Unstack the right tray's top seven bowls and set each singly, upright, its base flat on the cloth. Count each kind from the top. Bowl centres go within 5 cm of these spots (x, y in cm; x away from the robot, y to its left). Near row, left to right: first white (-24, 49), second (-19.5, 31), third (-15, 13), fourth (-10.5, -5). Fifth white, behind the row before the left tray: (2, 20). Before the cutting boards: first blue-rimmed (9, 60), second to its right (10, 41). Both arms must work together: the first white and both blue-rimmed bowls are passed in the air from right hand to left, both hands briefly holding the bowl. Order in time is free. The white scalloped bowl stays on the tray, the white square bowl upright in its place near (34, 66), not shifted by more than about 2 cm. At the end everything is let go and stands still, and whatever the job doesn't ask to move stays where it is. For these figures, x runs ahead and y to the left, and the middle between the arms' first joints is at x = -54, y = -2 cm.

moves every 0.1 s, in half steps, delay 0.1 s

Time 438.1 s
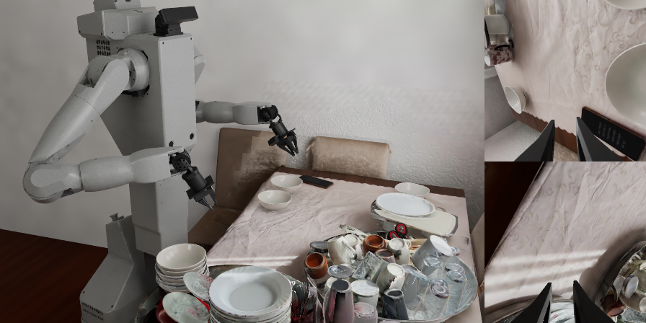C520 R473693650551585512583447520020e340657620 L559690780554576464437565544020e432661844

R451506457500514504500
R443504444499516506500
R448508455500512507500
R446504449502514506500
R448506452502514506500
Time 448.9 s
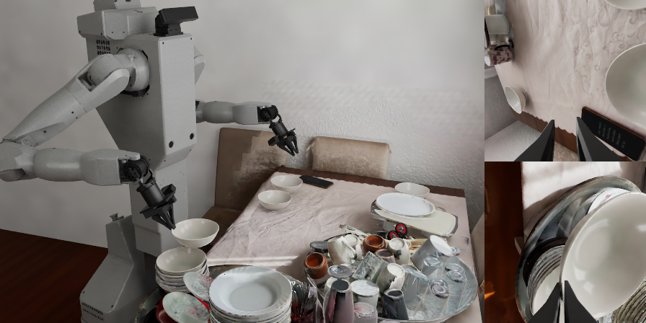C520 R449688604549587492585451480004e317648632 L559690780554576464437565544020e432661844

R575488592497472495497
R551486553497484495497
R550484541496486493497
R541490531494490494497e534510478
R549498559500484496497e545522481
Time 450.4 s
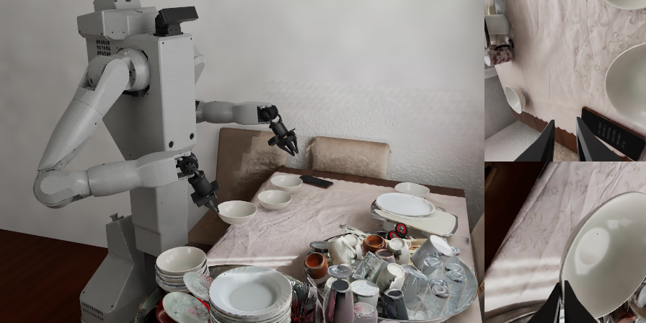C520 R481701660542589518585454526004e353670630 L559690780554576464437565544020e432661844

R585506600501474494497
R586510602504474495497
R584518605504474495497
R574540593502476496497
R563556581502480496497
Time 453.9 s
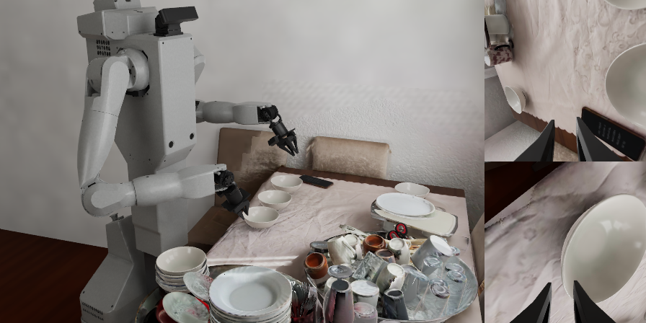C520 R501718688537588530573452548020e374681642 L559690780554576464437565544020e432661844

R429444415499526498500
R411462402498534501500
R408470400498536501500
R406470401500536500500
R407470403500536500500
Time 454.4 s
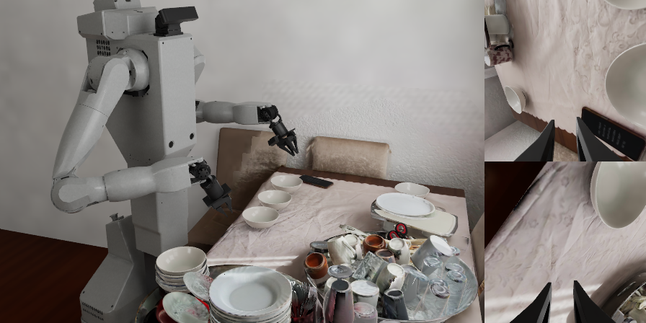C520 R484706663547587517583450525020e354672634 L559690780554576464437565544020e432661844

R410472403500536500500
R439486449501520502500
R442486454499518503500
R462484467503514501500
R452478447500520500500
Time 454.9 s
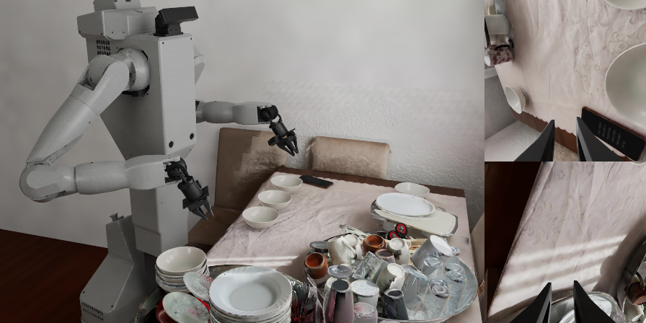C520 R470700645550586505586449506020e335661629 L559690780554576464437565544020e432661844

R460484459500516500500
R449484454500518500500
R456486464501516502500
R449484454501520502500
R458484460500516500500e457452489
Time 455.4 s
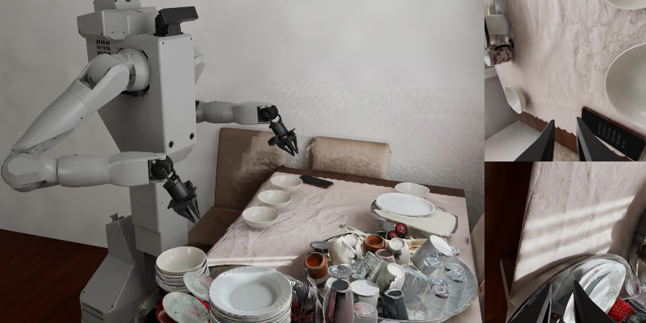C520 R460697632551586497586449491020e324651628 L559690780554576464437565544020e432661844

R455482455500518500500e454448491
R455484460501516502500
R452484455500518500500
R455486463500516500500
R440482443503526501500
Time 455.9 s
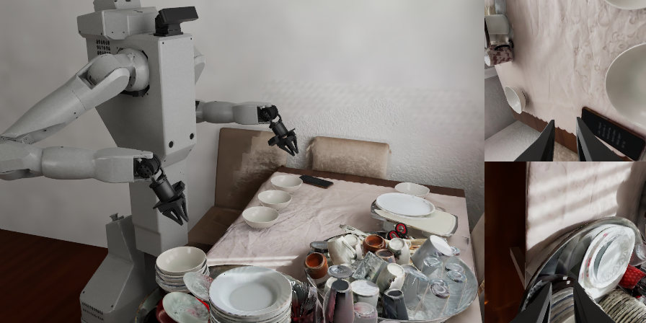C520 R450692618551585487582447478020e314642629 L559690780554576464437565544020e432661844

R425474424503534501500
R414468403502540499500
R416482406503540498500e459518588
R424494406504538500500e478538588
R461524432504526500500e505548556
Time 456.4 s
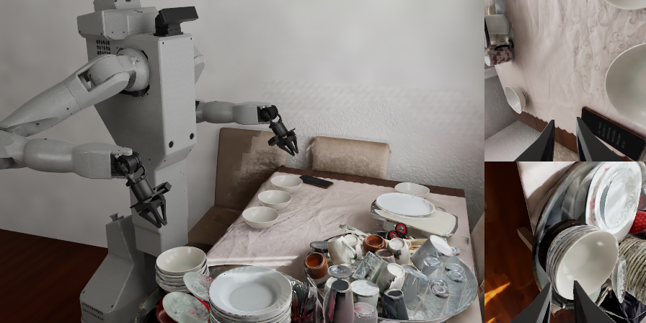C520 R434686596546584473573446457020e306640638 L559690780554576464437565544020e432661844

R499546453502514499500
R522538479
R520518483
R511504491e514518503
R507496496e509514506
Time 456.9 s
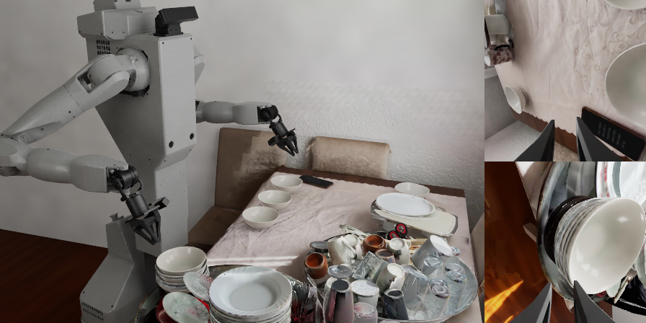C520 R434694588545584471569446452020e308647644 L559690780554576464437565544020e432661844

R507494503
R503496505
R503496505
R500498504
R502498506
R503496505
R502496503
R503496505
R503496505
R503496505
R502496503
R502498503
R502498503
R502496503
R502496503
R502498503
R502498503
R502498503
R502498503
R502498503
hold
R509510499
R517522496
R521532489
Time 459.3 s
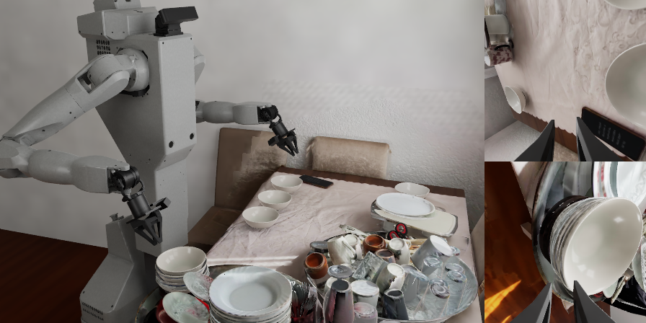C520 R436696590545585472570447452020e310649643 L559690780554576464437565544020e432661844

R520532480
R517524482
R515516486
R507506488
R502500492
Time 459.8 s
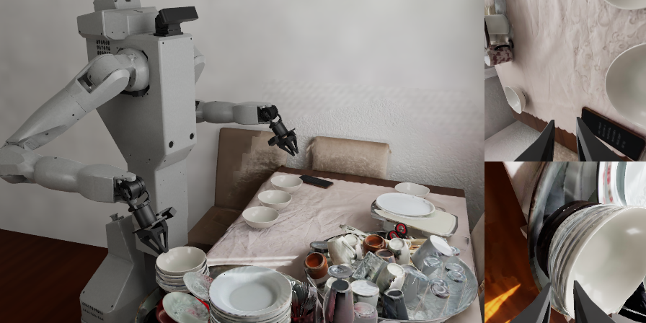C520 R440702588545585472569447451020e314652642 L559690780554576464437565544020e432661844

R500498496
R500498496
R500498496
R500498496
R498498497
R500498496
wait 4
R499500498500502500480
R499500498502502499480
R500500500502500499493
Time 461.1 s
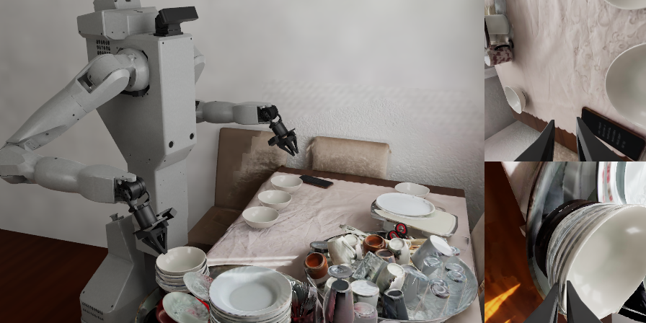C520 R440702587545584471569446451003e314652642 L559690780554576464437565544020e432661844

hold
hold
hold
R499486503
R501470502
R504448500
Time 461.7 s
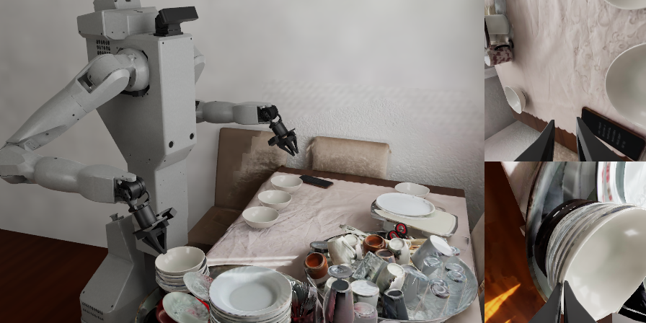C520 R439701587544586473570448450003e314652641 L559690780554576464437565544020e432661844

R512430500
R513428499495500496498
R515432498495500496498
R513450499
R512460497
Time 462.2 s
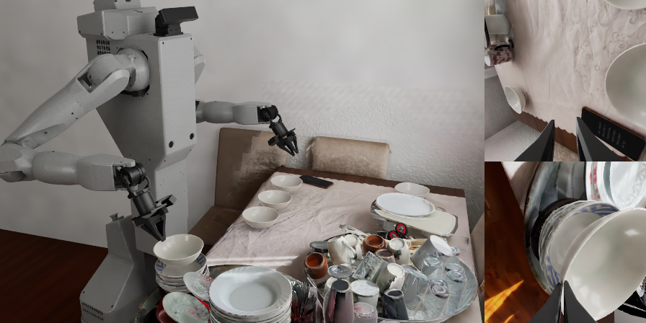C520 R440690588543586473570450449003e314650638 L559690780554576464437565544020e432661844

R510470496497500495498
R508480497
R508486497
R509488499
R508488497
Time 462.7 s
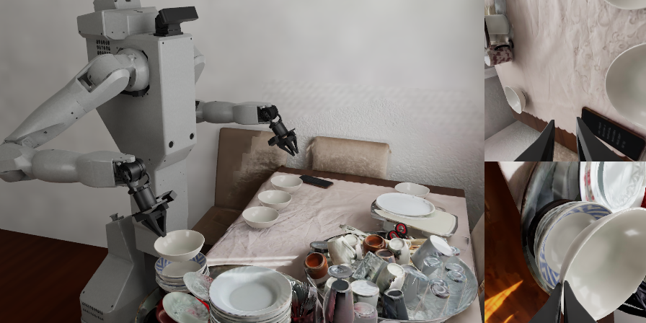C520 R440688588543586474570449449003e314649637 L559690780554576464437565544020e432661844

R506488498
R508486497
R508488497
R508488497
R508486497
R508486497
R508488497
R508488497
R508488497
R508488497
R508488497
R506488498
R504490500
R502494499
hold
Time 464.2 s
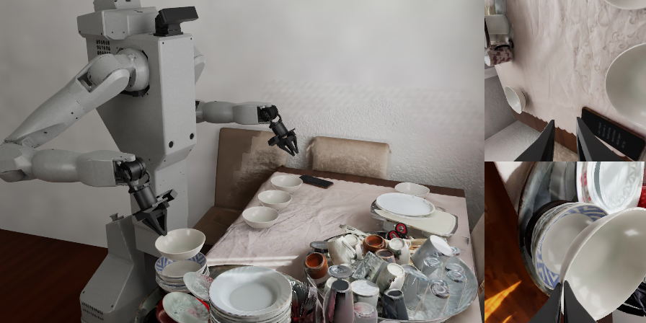C520 R441687588544585473569448450003e314649637 L559690780554576464437565544020e432661844

R502496499
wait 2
R502496499
hold
R511496514497494499498
R520498532498490501498
R534500557499484503498
R541498568499482503498
R551500584497476502498
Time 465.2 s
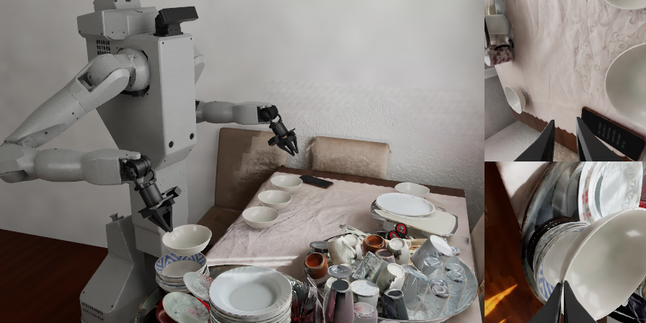C520 R446687598546586477574449456003e317650634 L559690780554576464437565544020e432661844

R559502593497472502498
R566510600497470502498
R564512592497474502498
R544504555497484499498
R545506552497484499498
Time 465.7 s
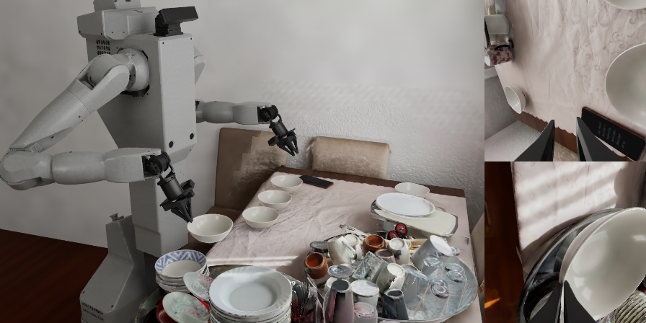C520 R459691622548587487583451474003e325653628 L559690780554576464437565544020e432661844

R533510536496488500498e530514488
R541524568501480502498e543528494
R528518544500486500498
R544520555497484499498
R556530580498478501498
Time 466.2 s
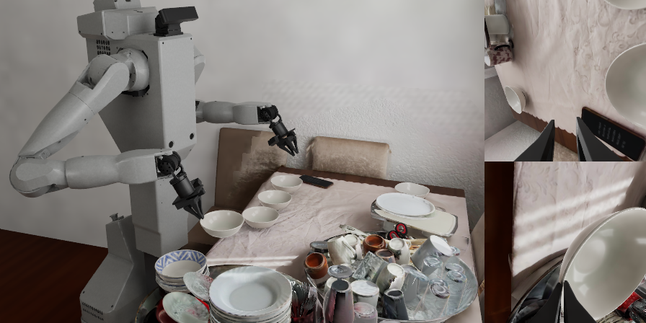C520 R467695632549587490586450486003e335659627 L559690780554576464437565544020e432661844

R568546603499470503498
R570548605501470502498
R559566581498478501498
R552578562500484500498
R530586540501490502498
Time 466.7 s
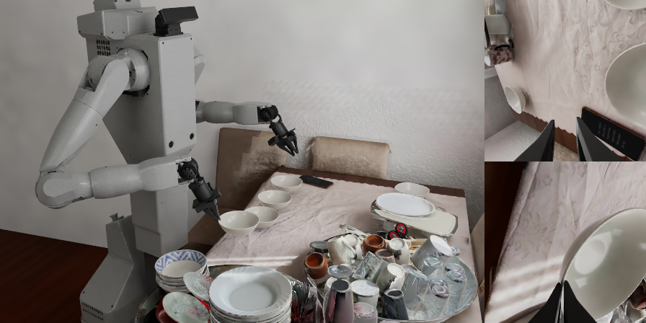C520 R482711656548588501588452506003e348670633 L559690780554576464437565544020e432661844

R514584529501492502498
R506566513
R500552507
R498536508
R498526508
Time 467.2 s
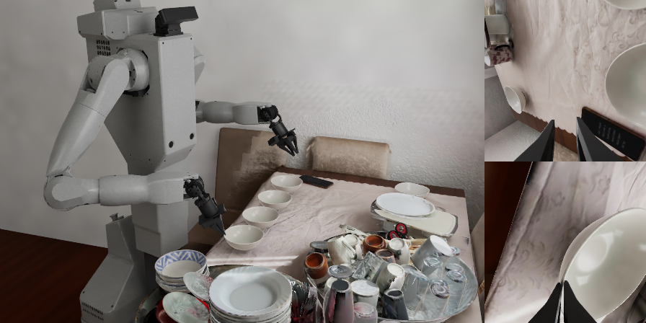C520 R484726658547588502588453509003e351674637 L559690780554576464437565544020e432661844

R498514508
R496510509
R495510508
R494510509
R494508509
R495508508
R496508509
R494510509
R494510509
R494510509
R495508508
R495508508
R496508505
R495508508
R495508508
R496508505
R496506505
R494506506
R494508506
R496508505
R496506505
R496506505
R495508508
R494508506
R496508505
R496506505499498503518
R496506505499498503518
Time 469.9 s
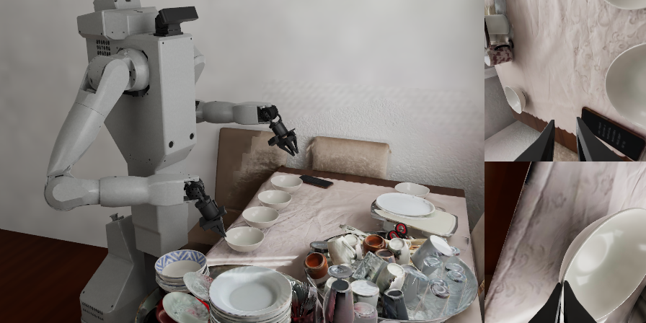C520 R484726658549587502587451509006e351674638 L559690780554576464437565544020e432661844

R494508506500500504514
R493508504
R495508503
R495508503
R493508504
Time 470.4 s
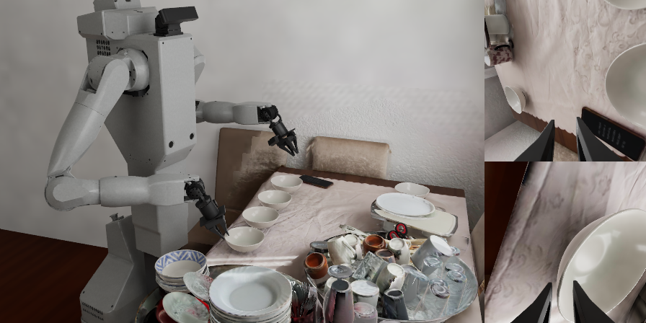C520 R485726659549587502587451509019e350674638 L559690780554576464437565544020e432661844

R483490504
R473474503
R460454497
R445446481499502503500
R428448454499508503500
R415454433502514503500
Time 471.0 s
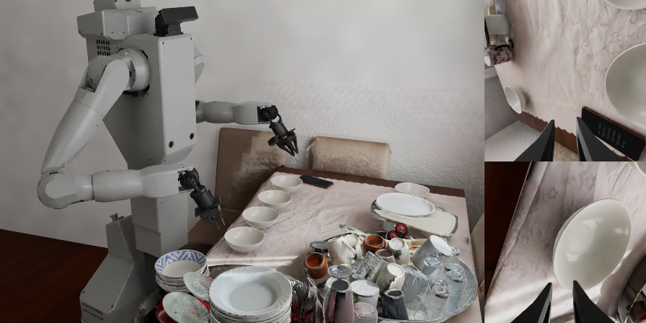C520 R478712655551586501586449507019e343667633 L559690780554576464437565544020e432661844

R406468413500518504500
R408480412500516504500
R434498449502508506500
R438500454502508506500
R455498470502508503500
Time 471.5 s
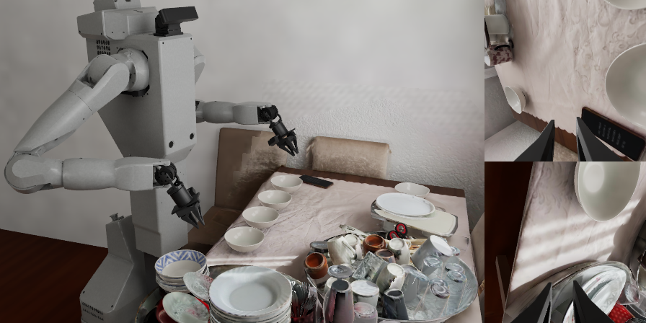C520 R463704637552585496585447496019e327651624 L559690780554576464437565544020e432661844

R444494453500510504500
R450498459502508506500
R446496456502510506500
R451498460502510503500
R447498462502508503500
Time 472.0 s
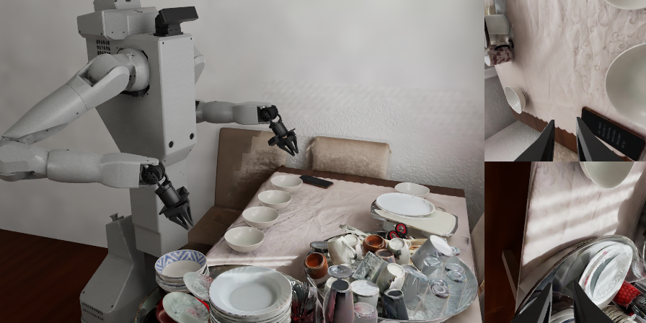C520 R455698623554584491583445489019e318639621 L559690780554576464437565544020e432661844

R445500462502508506500
R429492441503512505500
R415482419505518504500
R400476400507522503500e422478586
R385468379507526503500e417504619
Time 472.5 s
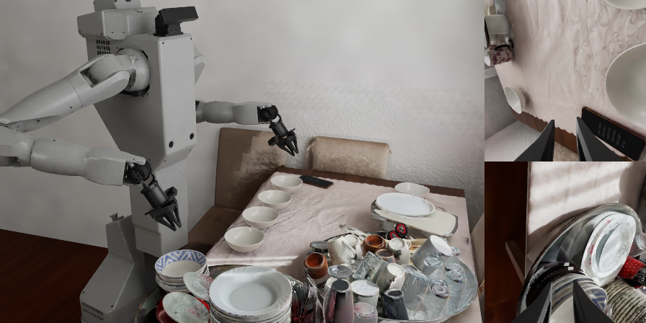C520 R446692610554583486581444483019e309630624 L559690780554576464437565544020e432661844

R382476367506530501500e429528633
R380494368508530502500e448542626
R418528394507524503500e481554588
R458554427507518503500e510562553
R494554468504508502500
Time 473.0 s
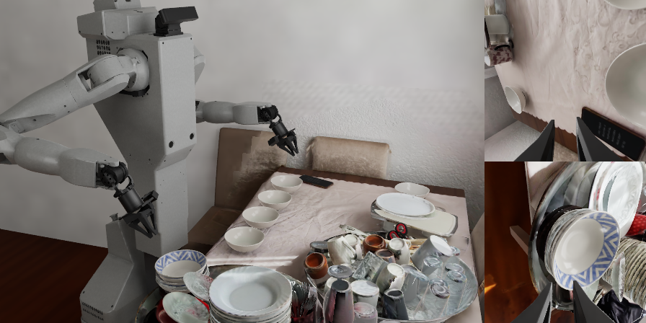C520 R430692586552583479576444467019e302636639 L559690780554576464437565544020e432661844

R513534491
R508514497e514526507
R498508497e510522512
R496508500
R492512503
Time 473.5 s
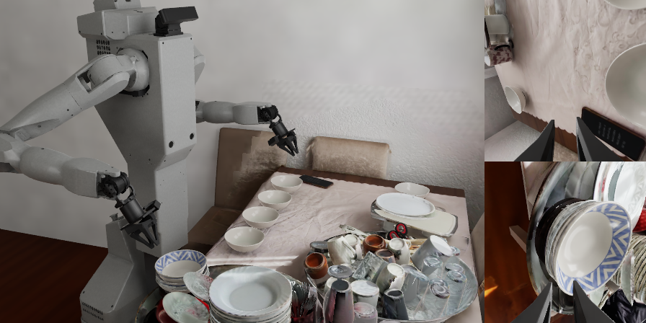C520 R434694586554582479576442469019e306643642 L559690780554576464437565544020e432661844

R490512504
R490512504
R492512503
R492512503
R492510503
R490512504
R490512504
R492512503
R492510503
R492510503
R490512504
R492512503
R492512503
R491510501
R489512502
R490512504
R492512503
R492512503
R493508500
R494506502
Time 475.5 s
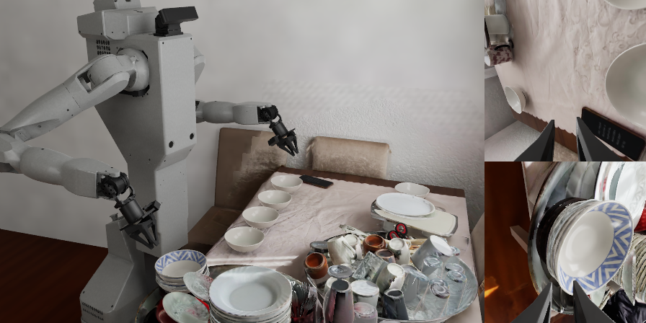C520 R433695586553582479576443468019e307644642 L559690780554576464437565544020e432661844

R494506502
R498520494
R503534486
R508544483e524528497
R517542482502500503500e530534495
R517530486
R511526491
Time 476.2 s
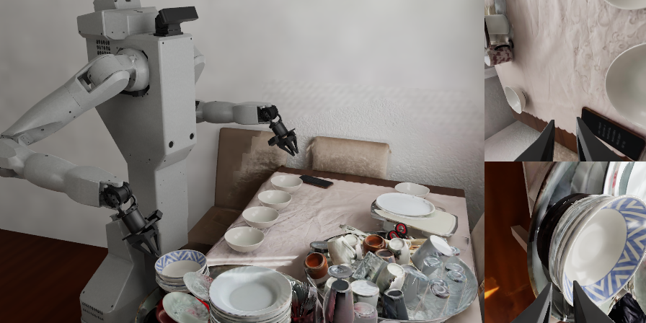C520 R436703582552583480576444468019e310647641 L559690780554576464437565544020e432661844

R504514495
R497510499
R497506502
R497506502
R497506502
R497506502
R497506502
R497504502
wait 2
R502502499500500500495
R502502499500500500495
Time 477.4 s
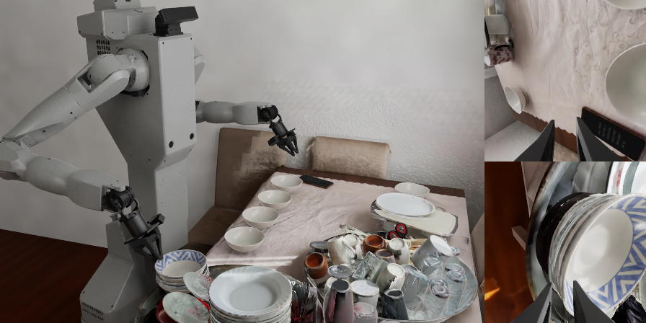C520 R437705582552583480577445467018e311648640 L559690780554576464437565544020e432661844

R502502499500500500483
R502502499500500500486
hold
R499502503
R499502503
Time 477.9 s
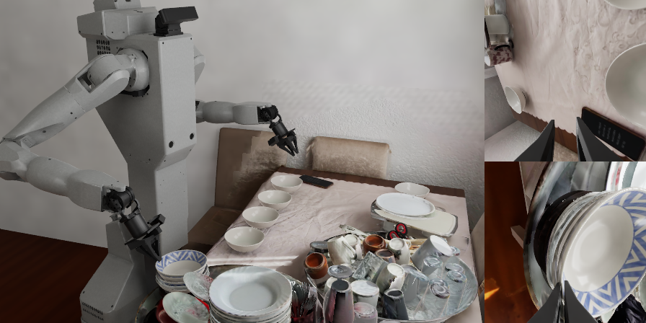C520 R437705581552583480576444467004e312648640 L559690780554576464437565544020e432661844

R500486504
R502470503
R503452505
R512434507
R514432503
